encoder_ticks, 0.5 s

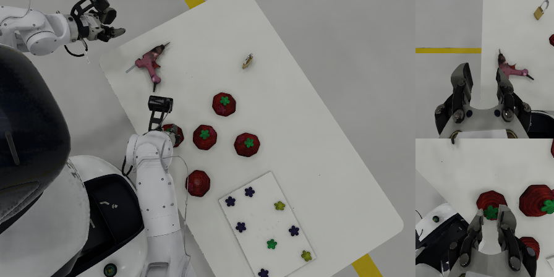R joints -45 -77 20 -96 -62 20 71, 318 84 58, 27 32 -91, 77 -64 0, 28. L joints 127 -30 -104 -117 29 15 -6, 356 434 152, 82 2 -58, 2 -100 0, 55. Camera 306 -177 1107, 10 17 -98, 86 -52 0
1537,1174,2273,959,1343,2274,2855,28,3488,1704,862,720,2382,2215,1975,55

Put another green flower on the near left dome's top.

1536,1172,2272,969,1345,2272,2846,20,3488,1704,862,720,2382,2215,1975,56
